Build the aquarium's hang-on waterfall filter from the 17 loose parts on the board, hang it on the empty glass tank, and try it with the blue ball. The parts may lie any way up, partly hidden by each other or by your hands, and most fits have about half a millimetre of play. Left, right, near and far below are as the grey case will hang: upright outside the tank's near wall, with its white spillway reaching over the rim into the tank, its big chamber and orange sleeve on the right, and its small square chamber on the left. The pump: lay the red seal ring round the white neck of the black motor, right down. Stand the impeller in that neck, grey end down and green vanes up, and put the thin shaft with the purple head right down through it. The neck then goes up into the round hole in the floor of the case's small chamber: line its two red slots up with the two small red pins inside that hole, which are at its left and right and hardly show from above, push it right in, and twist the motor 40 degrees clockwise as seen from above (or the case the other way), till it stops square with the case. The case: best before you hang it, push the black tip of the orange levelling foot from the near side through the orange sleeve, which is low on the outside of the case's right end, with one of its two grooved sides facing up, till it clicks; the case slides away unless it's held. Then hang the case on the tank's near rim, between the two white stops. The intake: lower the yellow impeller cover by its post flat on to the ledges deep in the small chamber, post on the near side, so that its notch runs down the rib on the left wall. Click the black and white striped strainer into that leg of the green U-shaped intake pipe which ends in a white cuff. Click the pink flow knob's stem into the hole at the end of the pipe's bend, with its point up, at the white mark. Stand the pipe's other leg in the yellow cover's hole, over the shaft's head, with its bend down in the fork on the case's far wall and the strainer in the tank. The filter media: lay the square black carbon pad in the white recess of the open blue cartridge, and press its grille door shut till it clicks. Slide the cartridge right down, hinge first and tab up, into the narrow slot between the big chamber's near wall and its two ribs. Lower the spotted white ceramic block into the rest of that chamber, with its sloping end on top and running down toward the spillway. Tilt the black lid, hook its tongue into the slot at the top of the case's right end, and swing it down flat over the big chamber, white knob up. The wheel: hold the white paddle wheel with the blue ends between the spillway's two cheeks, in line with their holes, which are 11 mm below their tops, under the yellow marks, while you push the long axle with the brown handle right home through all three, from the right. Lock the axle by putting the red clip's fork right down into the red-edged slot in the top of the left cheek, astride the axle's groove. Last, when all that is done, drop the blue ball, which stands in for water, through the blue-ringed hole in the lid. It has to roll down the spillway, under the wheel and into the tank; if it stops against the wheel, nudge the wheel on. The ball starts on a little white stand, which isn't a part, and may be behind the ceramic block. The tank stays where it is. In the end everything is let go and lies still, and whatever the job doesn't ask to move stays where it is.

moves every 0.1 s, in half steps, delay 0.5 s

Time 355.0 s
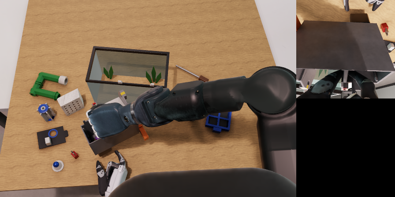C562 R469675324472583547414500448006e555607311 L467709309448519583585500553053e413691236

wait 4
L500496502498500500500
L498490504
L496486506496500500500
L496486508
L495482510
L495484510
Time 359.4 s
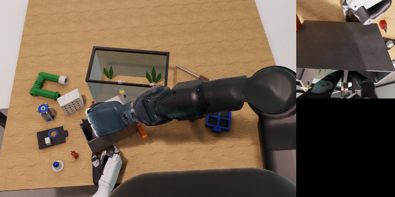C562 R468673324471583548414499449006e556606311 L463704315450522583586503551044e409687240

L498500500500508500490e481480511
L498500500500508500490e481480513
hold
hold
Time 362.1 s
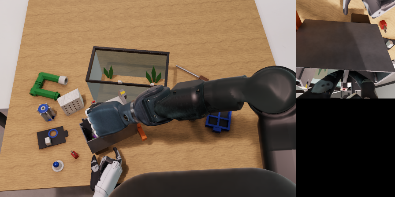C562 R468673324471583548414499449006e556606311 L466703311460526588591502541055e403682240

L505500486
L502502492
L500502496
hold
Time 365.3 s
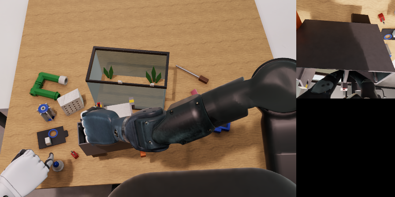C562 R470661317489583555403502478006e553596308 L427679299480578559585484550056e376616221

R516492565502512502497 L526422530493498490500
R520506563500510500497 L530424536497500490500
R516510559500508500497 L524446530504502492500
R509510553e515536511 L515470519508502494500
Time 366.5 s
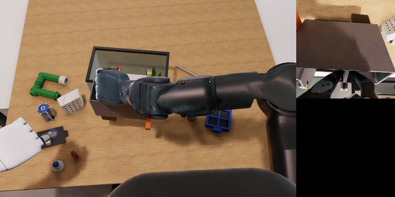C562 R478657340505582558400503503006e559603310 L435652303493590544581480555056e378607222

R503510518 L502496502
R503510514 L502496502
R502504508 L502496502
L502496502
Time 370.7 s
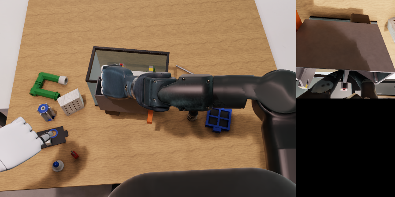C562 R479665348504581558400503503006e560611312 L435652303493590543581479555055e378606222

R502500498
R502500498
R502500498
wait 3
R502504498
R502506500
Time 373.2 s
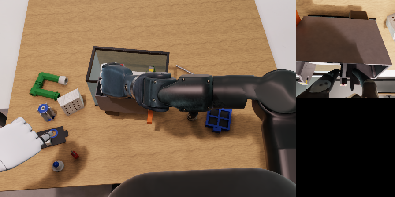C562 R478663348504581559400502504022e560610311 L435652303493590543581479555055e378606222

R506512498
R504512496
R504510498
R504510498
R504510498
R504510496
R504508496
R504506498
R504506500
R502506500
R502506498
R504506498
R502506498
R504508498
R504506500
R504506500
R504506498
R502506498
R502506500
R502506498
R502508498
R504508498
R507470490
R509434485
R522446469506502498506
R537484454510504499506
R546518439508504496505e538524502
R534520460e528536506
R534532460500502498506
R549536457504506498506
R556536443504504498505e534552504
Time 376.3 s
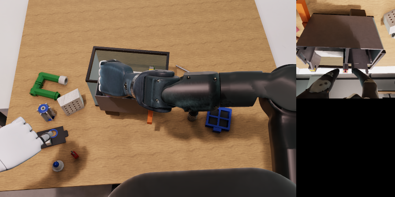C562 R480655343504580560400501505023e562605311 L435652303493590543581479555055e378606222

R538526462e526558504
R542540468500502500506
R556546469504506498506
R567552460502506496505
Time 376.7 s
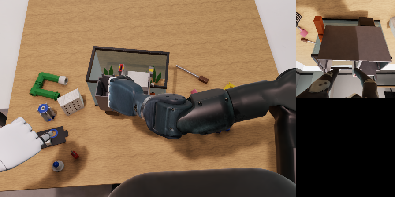C562 R487657334506576565400502508026e567610311 L435652303493590543581479555055e378606222

R544544471
R547546479498504498506e539576486
R557542485504504498506e551586479
R572564476500506498505
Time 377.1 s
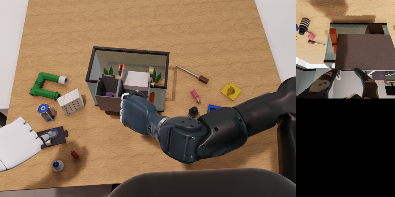C562 R495661328508571570400501509029e572618311 L435652303493590543581479555055e378606222

R553552483498506498500
R555550487498504496506
R560546496504504496506e565580454
R572556494502506496500e580594437
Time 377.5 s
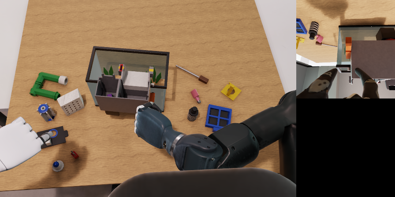C562 R503665324509567573401500512031e578630310 L435652303493590543581479555055e378606222

R555556487494506498500
R557558489496506496500
R558548502504504498500
R574562501500506496500e577550425
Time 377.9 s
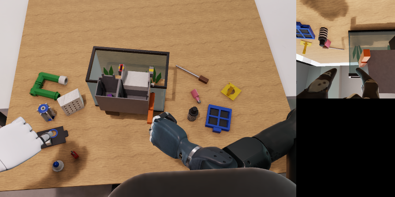C562 R512672322510564576401500513034e587641306 L435652303493590543581479555055e378606222

R560548500498506494500e556546437
R562556498496508496500
R562556502500506498500
R576560507502508496500
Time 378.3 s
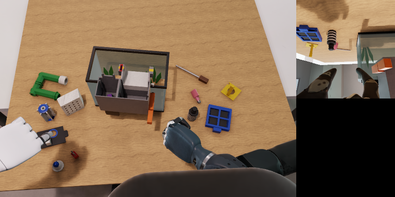C562 R521679322511561578401499515034e598653297 L435652303493590543581479555055e378606222

R558548500498506494500e541518444
R558548502498506494500e538520442
R558552506502504498500
R570562504500508496500
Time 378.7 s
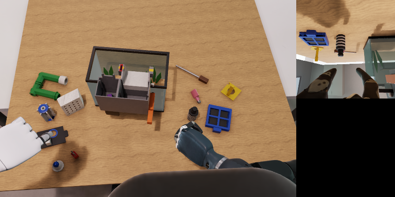C562 R530686323512559580401498516034e609659286 L435652303493590543581479555055e378606222

R556548499498508496500
R544540501498504496500
R536534504e516514461
R538532504500504496500e515518459
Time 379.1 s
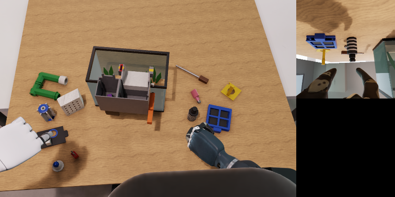C562 R539692325513555582402498518034e617661277 L435652303493590543581479555055e378606222

R532534496
R525534491
R520522497500502498500
R518518499e503514476
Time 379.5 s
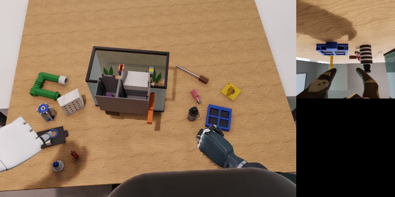C562 R548699327516554583402498520034e622662269 L435652303493590543581479555055e378606222

R516518499e504516474
R514522495
R512524493
R508514494
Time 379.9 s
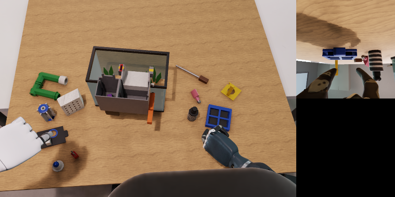C562 R552703329518553583402499521035e624664264 L435652303493590543581479555055e378606222

R504508496
R502506496e499510490
R502504496e499508490
R500510492
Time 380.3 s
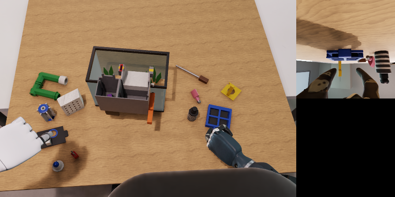C562 R555705330518552583403498523035e625665261 L435652303493590543581479555055e378606222

R498510492
R498508494
R498508494
R498508494
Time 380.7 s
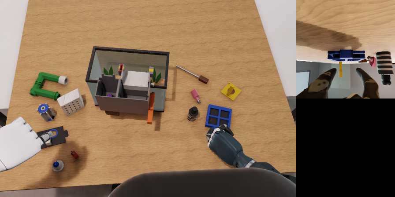C562 R556705330519552584403498523035e625666260 L435652303493590543581479555055e378606222

R498506494
R500502496
hold
hold
hold
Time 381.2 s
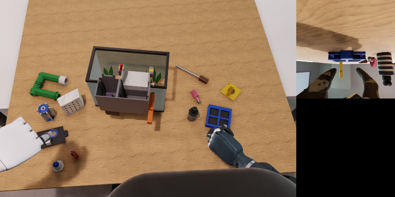C562 R556706330519552583403499523035e625666260 L435652303493590543581479555055e378606222

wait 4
R499512510
R499522516
R499522518
R495512514
R495508512504500502500e490518493
R497508512e491518491
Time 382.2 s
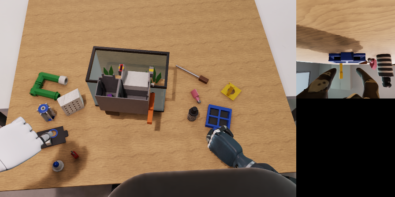C562 R556706329519553583403499523035e625667259 L435652303493590543581479555055e378606222

R500514508
R500518506
R499512510
R500506508
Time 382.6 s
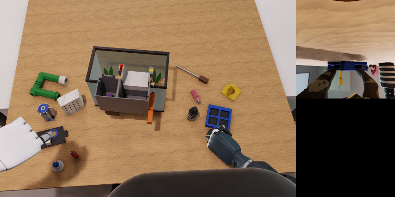C562 R557710332519553583403500522035e623668260 L435652303493590543581479555055e378606222

R498502504
hold
hold
hold
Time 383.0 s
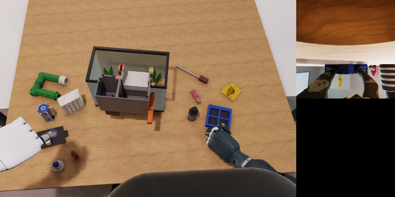C562 R557713334519552583403499523035e622670259 L435652303493590543581479555055e378606222

R500500502500500500463
R502500502500500500463
R500498502500500500479
R500498502500500500479
R500500500500500500479
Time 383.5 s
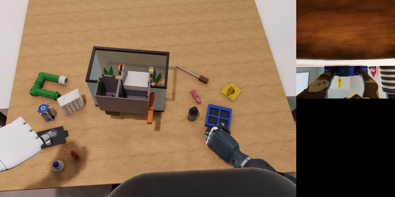C562 R557713334518552584403498522035e622671259 L435652303493590543581479555055e378606222

R502476500
R504454500
R506462502
R506472508
R504488506
R502492504
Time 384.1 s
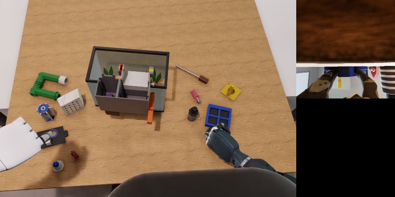C562 R557713334518552583403498523025e622671259 L435652303493590543581479555055e378606222

R502492504
R502492504
R502492504
R502492504
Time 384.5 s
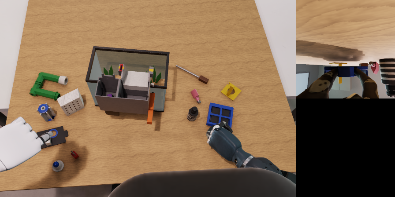C562 R557709334518553583403499522025e623668260 L435652303493590543581479555055e378606222

R500494502
R500494502
hold
hold
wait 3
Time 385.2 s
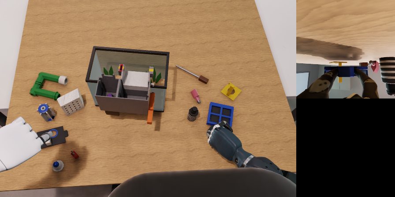C562 R557709334518552583403499522025e623668260 L435652303493590543581479555055e378606222

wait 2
R498502498500516500490
R494506498500532500490
R476508493500532504490
R467508488498532506490
R470506492500534506490
R468504496500532508490
R468506498500532508490
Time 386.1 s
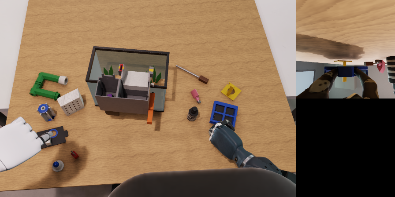C562 R560708335531551581406502535025e621671261 L435652303493590543581479555055e378606222

R472506500500534506490e412564495
R472508500500534506490e405566488
R470514494498534506490
R472518492496534506490
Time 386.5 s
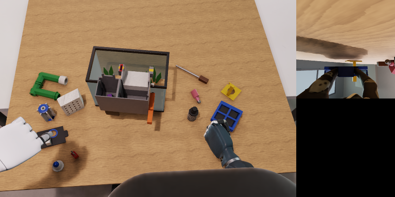C562 R559708335548550572416502555025e611680262 L435652303493590543581479555055e378606222

R476510499498534506490e397544486
R478506503500534506490e379548473
R472516496496534508490
R467528490494524508490
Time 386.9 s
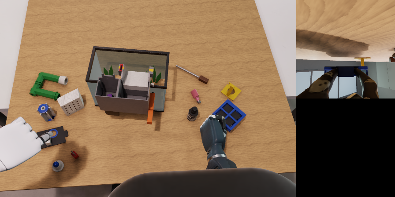C562 R557707336564550558433499575025e596690262 L435652303493590543581479555055e378606222

R470526492496516506490e419518475
R482522497498514502490e431514476
R482524495496510504490
R478518495
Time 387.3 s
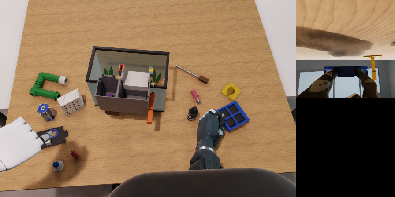C562 R558707337577549540456497590025e579697260 L435652303493590543581479555055e378606222

R490508497e481504489
R496502498e489504489
R492506496
R492504496
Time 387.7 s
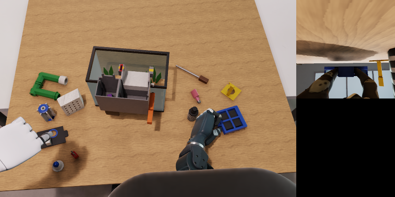C562 R556710337581551528469498595025e565701257 L435652303493590543581479555055e378606222

R494504498
R494504498
R494504498
R494502498
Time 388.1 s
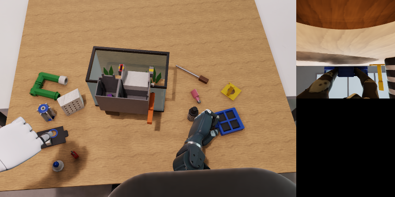C562 R555712337581552526470499595025e562701256 L435652303493590543581479555055e378606222

R494502498
R496502498
R498502498
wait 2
R496506498
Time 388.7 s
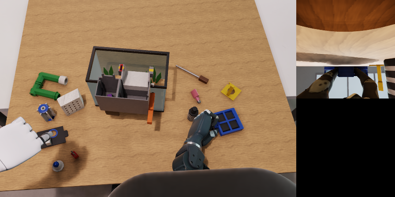C562 R555712337581553526470499595025e561701256 L435652303493590543581479555055e378606222

R496510498
R496514498
R498512500e483506481
R498510500e481506481
R494516494
R494512496
R500500500500500500490
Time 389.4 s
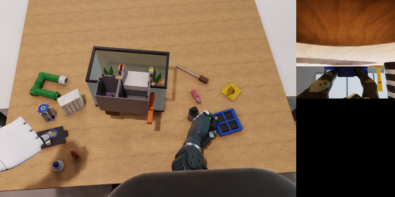C562 R554713336581552527469499595025e561701255 L435652303493590543581479555055e378606222

hold
hold
hold
R500502500500500500525
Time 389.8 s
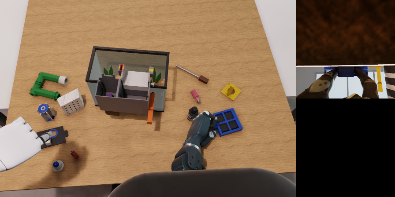C562 R555713337581551527469498595025e559702253 L435652303493590543581479555055e378606222

R500500500500500500525
R500502500500500500516
R500502500500500500505
hold
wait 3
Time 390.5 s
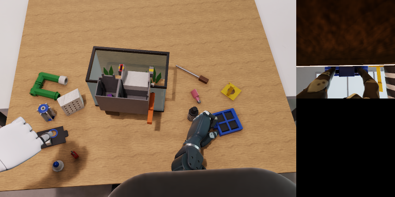C562 R555713337581551527469498595039e559702253 L435652303493590543581479555055e378606222

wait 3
R504470500 L510504499497500488500
R506440500500500502500 L520508497493498476500
R506434502 L518512497493498476500
R532464500501494512500 L520516497491498475500
R559498490497486522500 L526516498490498471500
R573506484497492516500 L524512497493498476500
R581502479495492514500 L526514498494498472496
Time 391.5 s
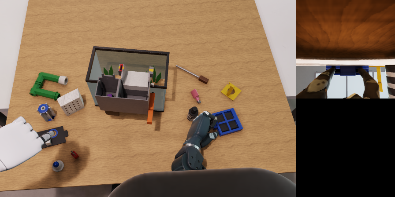C562 R555711336581552527469500595041e560702253 L437651303498590543580475555055e378607222

R579496479493486522500 L530516498490498465500
R569490484497492512500 L522516497491498475500
R569478482497492510505e609474493 L524514497491498475500
R559470478493482522505e633458494 L532512498490498467500
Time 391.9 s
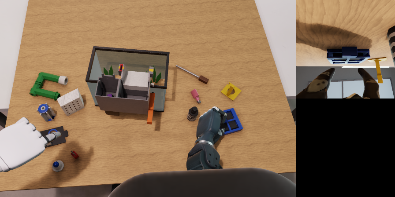C562 R560706336572561531463496593041e565702254 L442653303514591539574464557055e377610223

R575464487500494506500 L524512497493498476500
R573456484498496504500 L524512499491498475500
R548454475491486517500e616436499 L532512498490498469500e502566508
R553452483496492508500e612432501 L528512500491500475500e502560506
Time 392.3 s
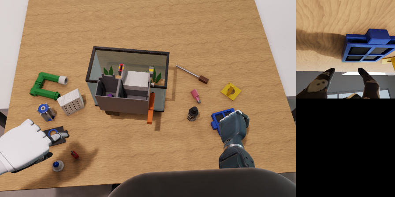C562 R570706332559573534455494589041e580701250 L447655302530589535566454559052e376616224

R559444484494494502505 L528512500492498473500
R542436474489488511505 L532508502490498471500
R541436480494492508500e594410500 L530510500492498473500
R535436480492494504500e592398504 L530510502491498475500
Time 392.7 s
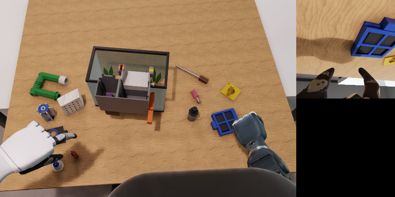C562 R577701328542583536447491584043e598694249 L452657302545584531556446563052e376624225

R530428474488490505500 L532510502488498473500
R529424482490492505500 L530510502490500473500
R525428479486496505500e562392508 L532510502490498473500
R516428473482496507500e558380508 L538510502486498471500
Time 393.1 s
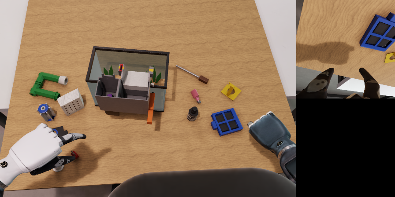C562 R583692323529590532441491580045e616681249 L458659302559576527546441566052e377635227

R523432481486498501500 L534510502487498475500
R522456497 L540510502486498471500
R512480503e520446493 L548512505480498467500
R504494500e519450489 L556516505476498464500
